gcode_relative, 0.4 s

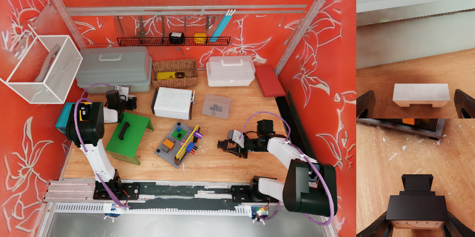R 205 -201 47, 22 73 -64, 96 -28 1, 46. L 498 320 34, 85 -10 -51, -13 -99 -2, 75. Camera -117 12 845, 51 3 -86, 2 -100 -2

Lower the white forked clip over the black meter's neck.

T1 G91 G1 X-29.2 Y36.4 Z56.4 A-0.8 B0.4 C-3.5 S0.1
T2 G91 G1 X5.1 Y1.0 Z11.7 A-1.6 B-1.9 C-0.8 S75.8
